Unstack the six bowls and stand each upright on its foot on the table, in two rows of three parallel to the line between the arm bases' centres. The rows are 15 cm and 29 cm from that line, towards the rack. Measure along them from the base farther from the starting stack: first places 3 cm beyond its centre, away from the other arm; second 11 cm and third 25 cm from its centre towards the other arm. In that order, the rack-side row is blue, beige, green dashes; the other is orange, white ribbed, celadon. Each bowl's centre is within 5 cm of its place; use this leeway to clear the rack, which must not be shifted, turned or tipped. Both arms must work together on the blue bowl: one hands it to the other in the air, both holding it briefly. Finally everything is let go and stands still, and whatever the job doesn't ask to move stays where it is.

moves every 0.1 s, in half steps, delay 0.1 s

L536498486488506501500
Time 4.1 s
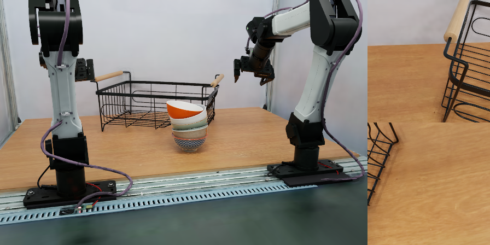C516 R557548553489574567599511505093 L410539532499531595599488505093

L571498474475510503500
L609492456463516504493
L630472448459520510493
L627470441455518511492
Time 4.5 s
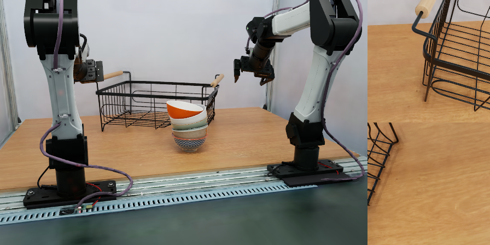C516 R557548553489574567599511505093 L425540528508544590599487498087

L624486435448516513500
L618506428442514512493
L617512424438512511495
L613512426438510511493
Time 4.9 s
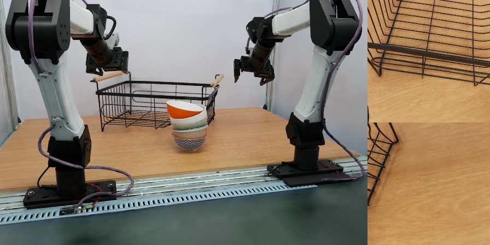C516 R557548553489574567599511505093 L449535520517562576598491485079

L612514428438510511495
L611516425438510511493
L609510423438510511500
L607506425442508512494
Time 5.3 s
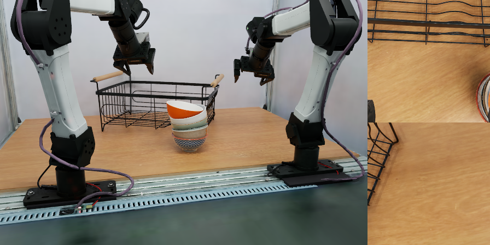C516 R557548553489574566599511505093 L471534512522581554596490476072

L603504425444508514500
L580504432450506513495
L559504442459502512500
L523504456471498509500
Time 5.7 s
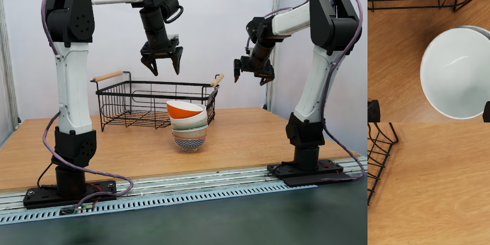C516 R557548553489574566599511505093 L489534504521592533595489470066

L501500468481496506500
L490498477488496503500
L494494485492498501500
L497492490
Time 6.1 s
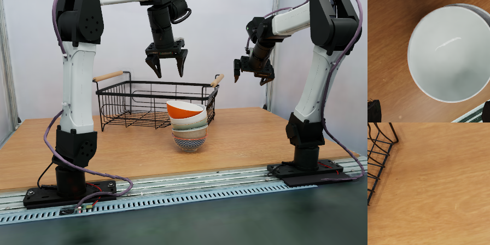C516 R557548553489574566599511505093 L489535501517595527596490473066

L501490492
L501494494
hold
hold
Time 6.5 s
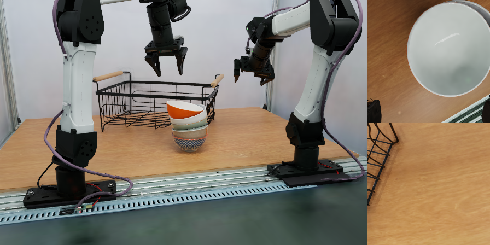C516 R557548553489574566599511505093 L489534500518595526596490473066

hold
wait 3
L494530519496500502500
L484562536490500503500
L481594548485500506500
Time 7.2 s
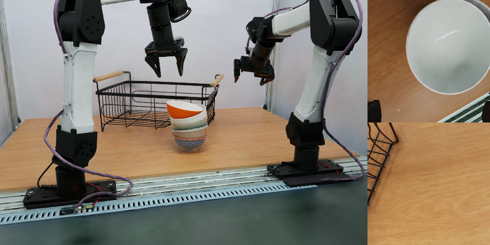C516 R557548553489574566599511505093 L488538502517596522596489475066

L480616554483502508500
L497608542489506505500
L513594530496508500500
L516568520502508496471
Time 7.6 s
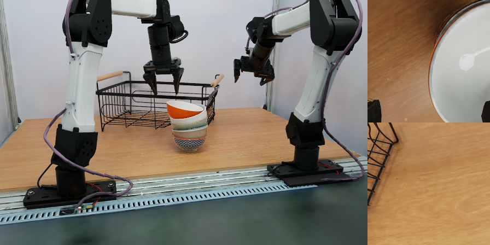C516 R557548553489574566599511505093 L486552507512598514597491476066

L514552518504506496471
L510532515506504497481
L507522511504504498500
L503516506
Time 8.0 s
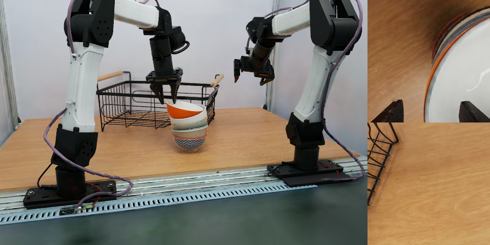C516 R557548553489574566599511505093 L487557509514598516596490476037

L502514502
L500514500
L500514498
L498512498
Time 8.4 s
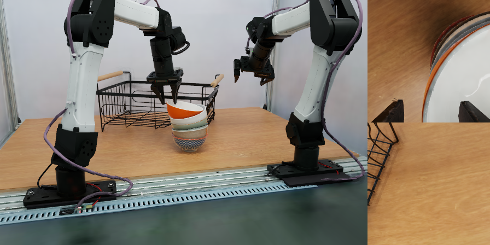C516 R557548553489574566599511505093 L488558509514598516596490475037

L500508500
hold
hold
hold
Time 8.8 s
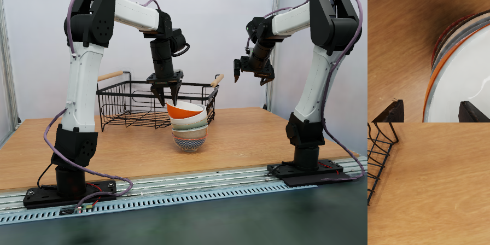C516 R557548553489574566599511505093 L488559509514598516596490474037

hold
hold
L498502498500500500464
L498502498500500500464
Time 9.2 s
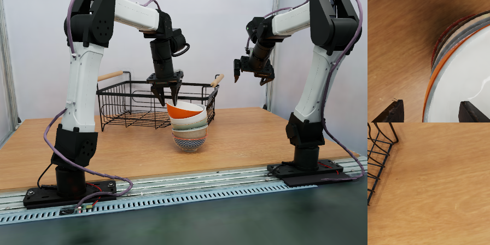C516 R557548553489574566599511505093 L488559509514598516596490474021

L498500498500500500480
L500496500
L500494502
L500494502
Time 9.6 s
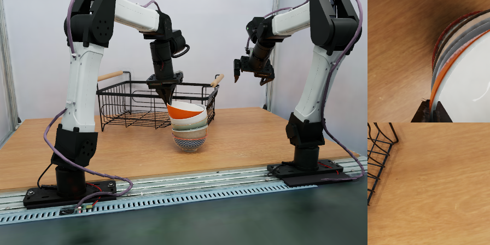C516 R557548553489574566599511505093 L487560509514598515596490474003

R484498482501484492500 L500470502
R470496463500466486500 L500444502
R452494442501448476495 L483416492
R439486427503434472495 L466396482500500498498
R436482421505428470494 L422414455498500496498
R439484417503426468500 L387426433497498494498
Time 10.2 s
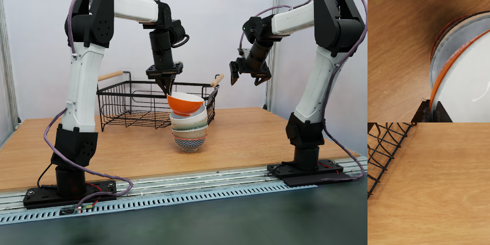C516 R550547544481576563596501529087 L485550509514598515596490473003

R441490417502424466495 L364448417499500490498
R441492417502424464500 L363466409499502488498
R441486417504424466495 L373494410499506488498
R440476419505424468500 L380514417497508488498
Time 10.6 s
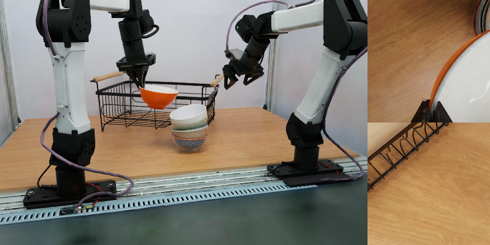C516 R541549532473581552579488560081 L462545497516597516597487478003

R440466423507424471495 L386526421500510486498
R440460425509424471500 L390528424502512484498
R442466423507424471500 L395530426504514484498
R444474424505424468500 L399532429504516484498
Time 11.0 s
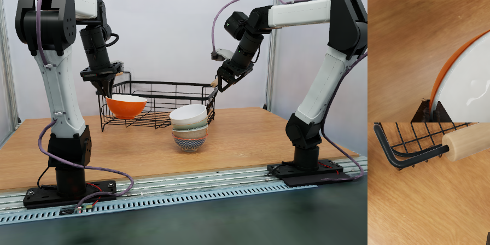C516 R532546520466584543550477583077 L440552485520597514597483482003

R446482426504426466495 L405540429504518484498
R446484426504426466495 L407548428502518484498
R448484424503426468494 L413558428504520482498
R450482424505428468500 L419562433506522483498
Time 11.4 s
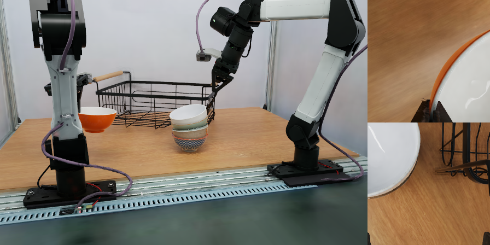C516 R523545509466589530514473595071 L420560475523596513597479484003

R454482427505428468495 L428576442506522483498
R453482429505430468500 L434586455508522485498
R464484440505440472500 L455588473509520489498
R473486449505448474500 L469586487511516493498
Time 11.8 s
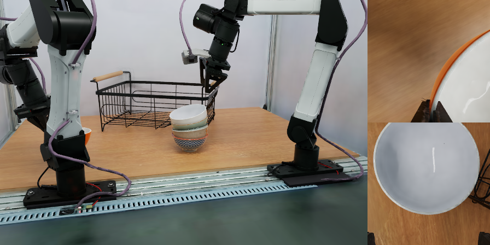C516 R514544498470593520478473594066 L407574464530595510594472481003

R491488469504466482500 L488568499513514495498
R500486484505478489500 L496552504510508497498
R505488492505488494500 L501528506508504497498
R505486494504490496500 L505510509507502495498
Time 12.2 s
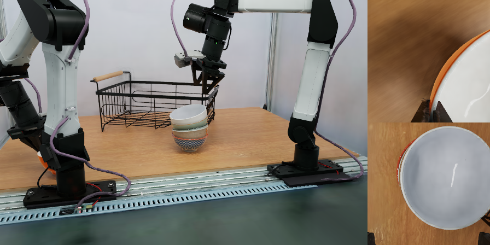C516 R513544495474595517465475590066 L405584464530595511593474475003

R500486496504492498500 L510502505505500492498
R500484496504492500500 L510500505505498492498
R498486496502494500500 L510500503503498492498
R498492498 L510500503503498492498
